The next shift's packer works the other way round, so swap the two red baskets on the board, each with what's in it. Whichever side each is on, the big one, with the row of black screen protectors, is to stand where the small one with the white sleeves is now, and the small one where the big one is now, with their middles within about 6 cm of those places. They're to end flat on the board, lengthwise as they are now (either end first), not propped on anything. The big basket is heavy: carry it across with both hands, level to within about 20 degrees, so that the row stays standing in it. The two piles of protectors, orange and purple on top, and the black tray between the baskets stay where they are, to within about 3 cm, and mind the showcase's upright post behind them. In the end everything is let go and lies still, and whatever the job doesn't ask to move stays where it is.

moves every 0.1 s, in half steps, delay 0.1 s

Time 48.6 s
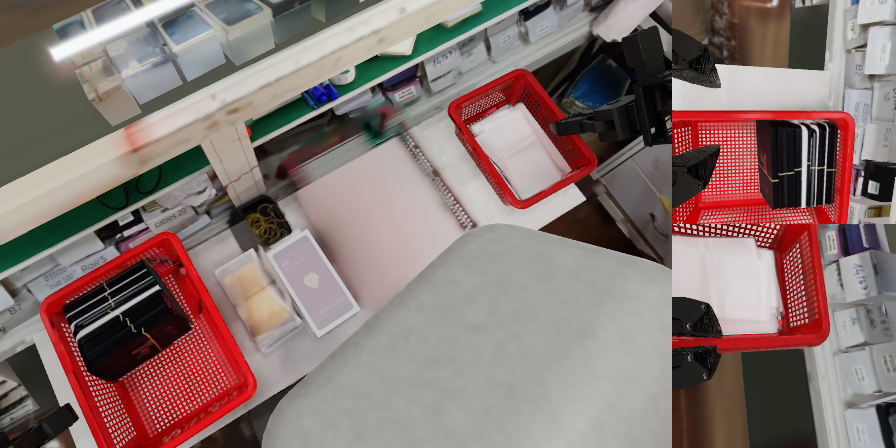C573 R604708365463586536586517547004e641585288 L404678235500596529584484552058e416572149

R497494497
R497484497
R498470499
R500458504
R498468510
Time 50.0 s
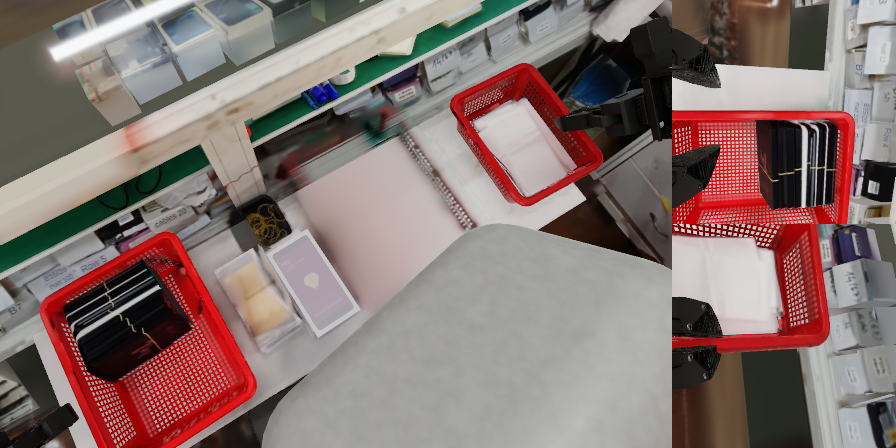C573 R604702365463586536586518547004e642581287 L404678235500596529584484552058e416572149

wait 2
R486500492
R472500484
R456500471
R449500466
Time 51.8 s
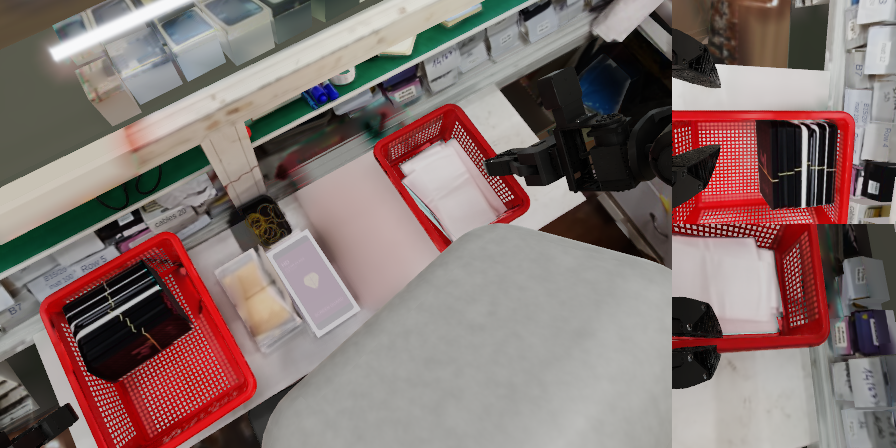C573 R567702342462586535585517551004e642583287 L404678235500596529584484552058e416572149

R439498465
R443498465
R460498477
R467504482
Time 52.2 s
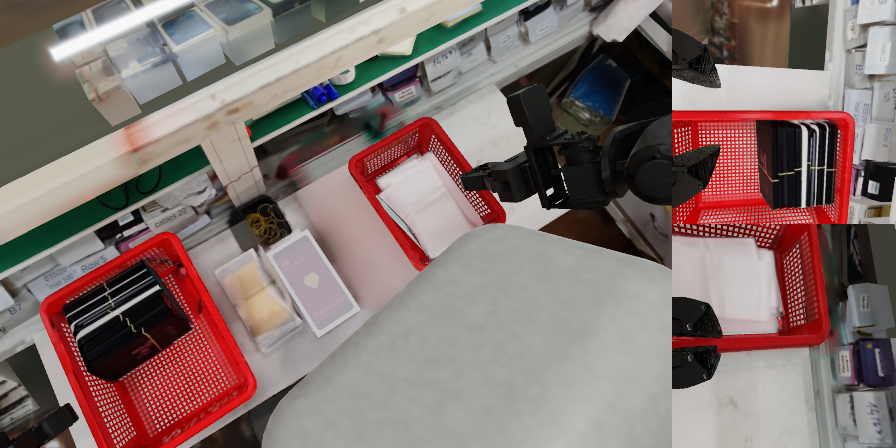C573 R556702336462586534584517552004e641587289 L404678235500596529584484552058e416572149

R469510485
R467512480
R477510484
R486514487
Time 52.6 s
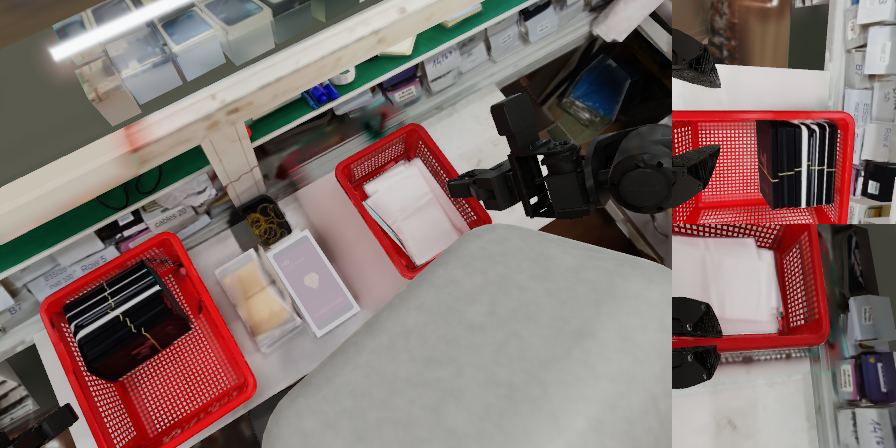C573 R551703333461586534584517552004e639591290 L404678235500596529584484552058e416572149

R492516492
R498518495
R498516495
R498514495
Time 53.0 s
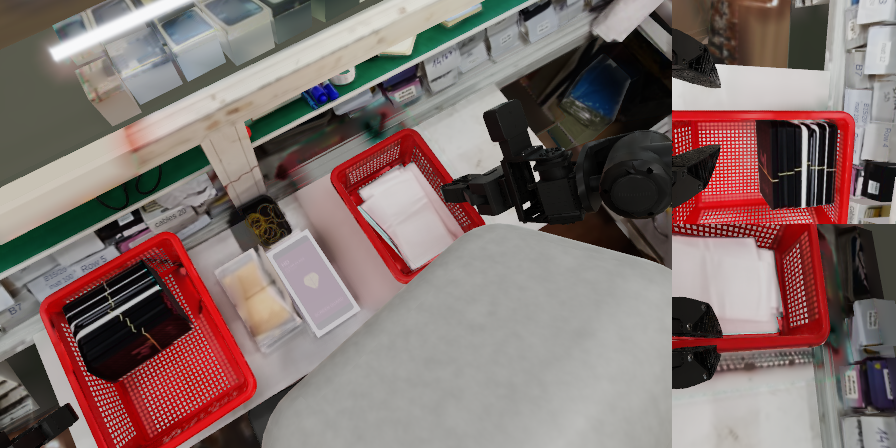C573 R549705332461586534584517552004e639594290 L404678235500596529584484552058e416572149

R498514495
R498514495
R498512495
R500508496
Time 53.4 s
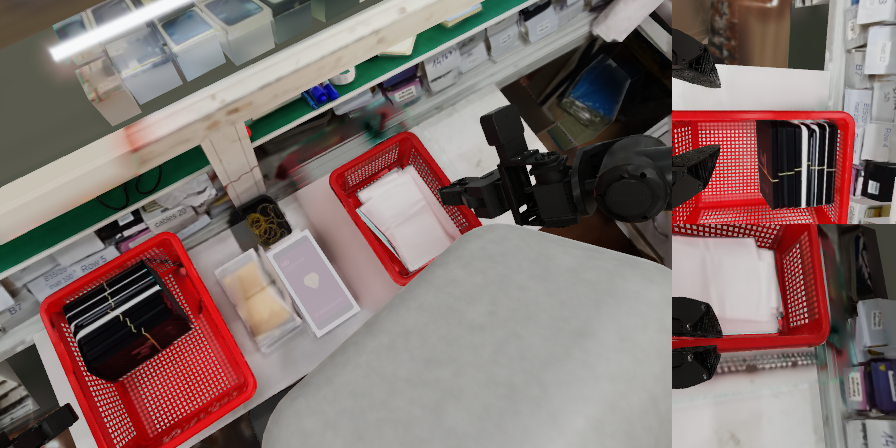C573 R548707332461586534584517552004e638596290 L404678235500596529584484552058e416572149

R501504498
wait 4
R501502498500500500525
R501500498500500500525
R504482500500500500520
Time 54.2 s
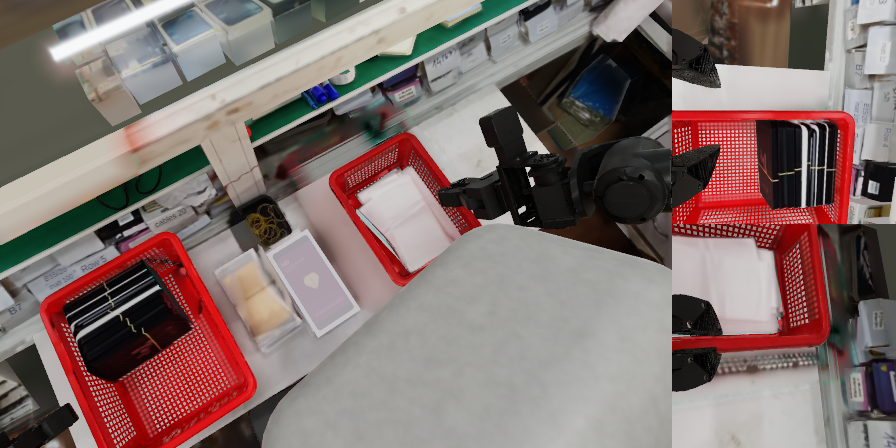C573 R548708332461586534584517552014e638596290 L404678235500596529584484552058e416572149

R507460503500500500508
R513436501
R515422500
R520418493503500499540
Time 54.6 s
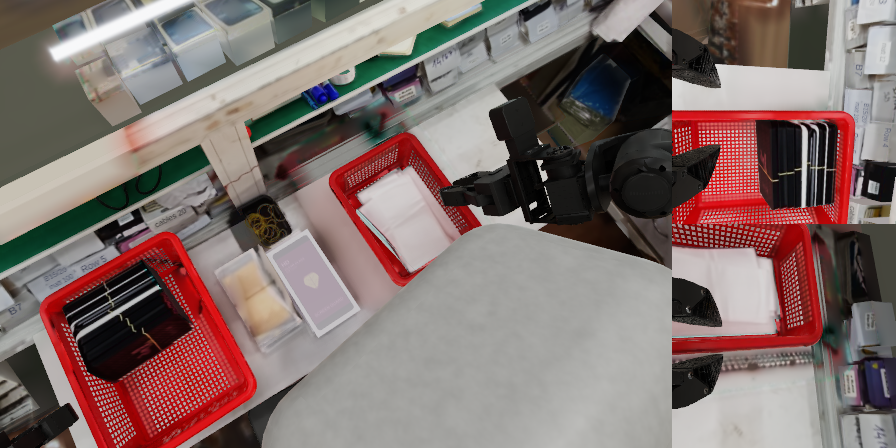C573 R551700331461586534584518552028e640589289 L404678235500596529584484552058e416572149

R521420487503500499540
R512452492502498501532
R502482501502498501515
R498494504500500500506
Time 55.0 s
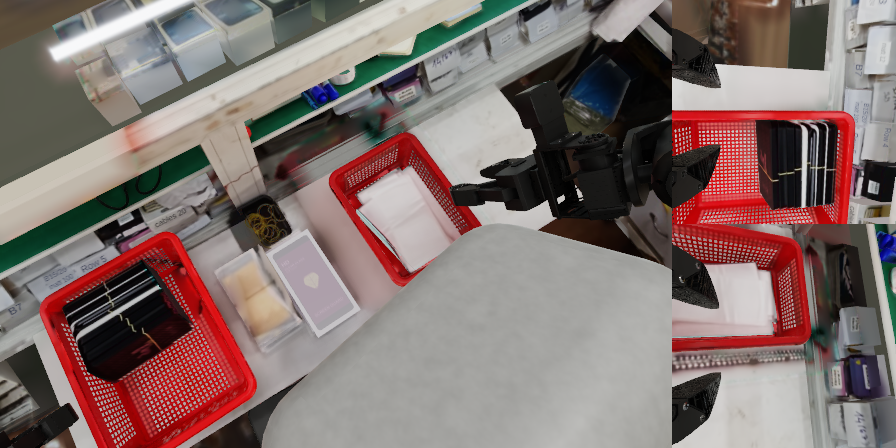C573 R554688329461586534584517552066e643577286 L404678235500596529584484552058e416572149

R498494504
R498496504
hold
hold
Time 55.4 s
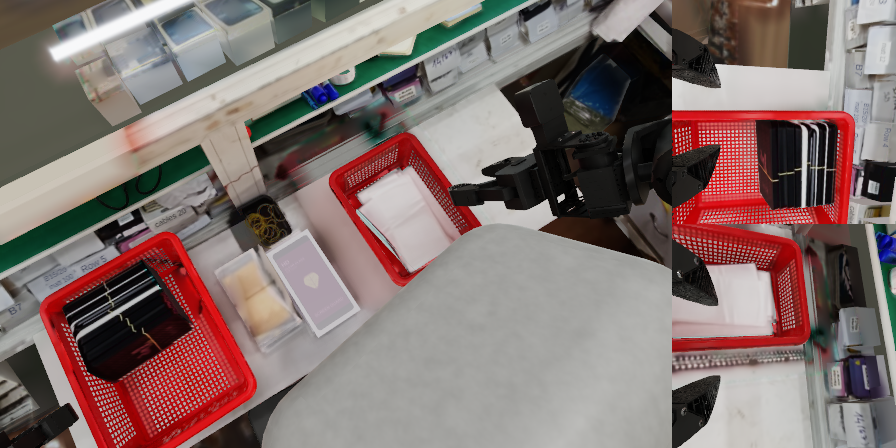C573 R554688329461586534584517552070e643577285 L404678235500596529584484552058e416572149

hold
hold
hold
hold
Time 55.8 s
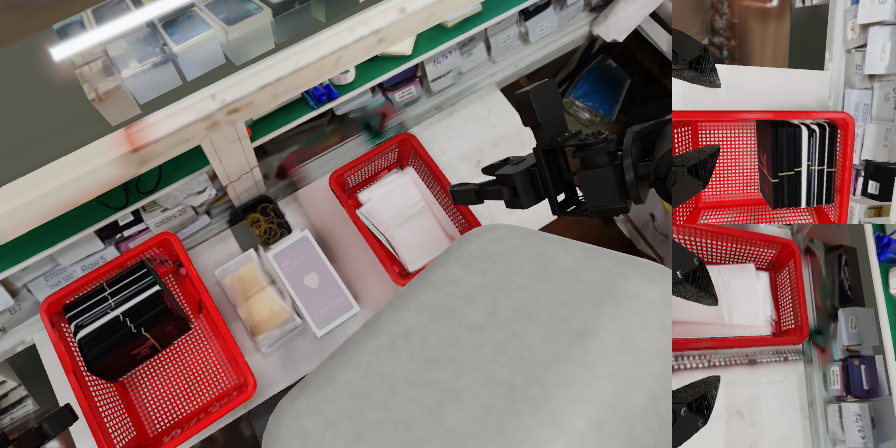C573 R554688329461586534584517552070e643577285 L404678235500596529584484552058e416572149

hold
hold
hold
hold
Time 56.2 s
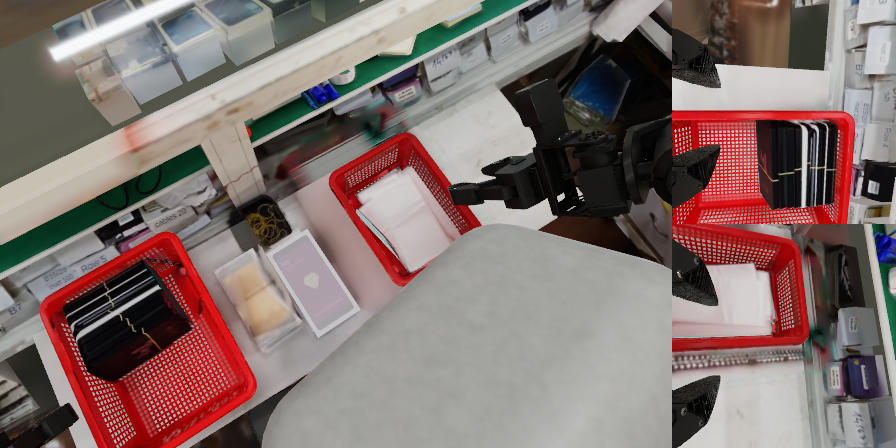C573 R554688329461586534584517552070e643577285 L404678235500596529584484552058e416572149

hold
hold
hold
hold
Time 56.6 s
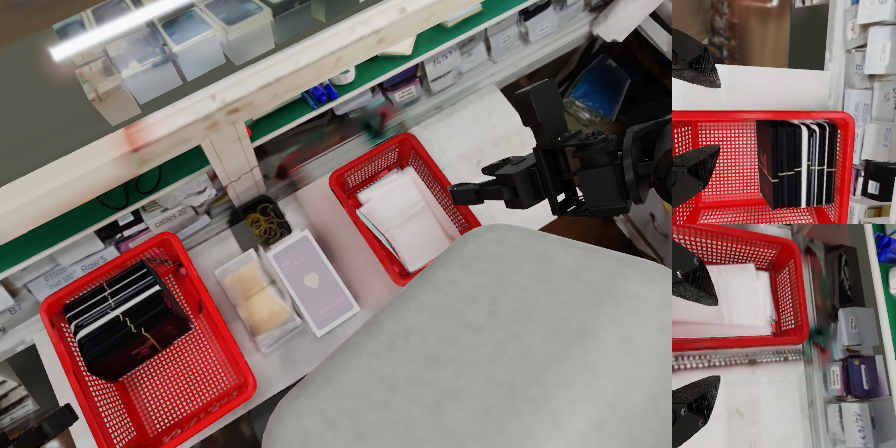C573 R554688329461586534584517552070e643577285 L404678235500596529584484552058e416572149

done
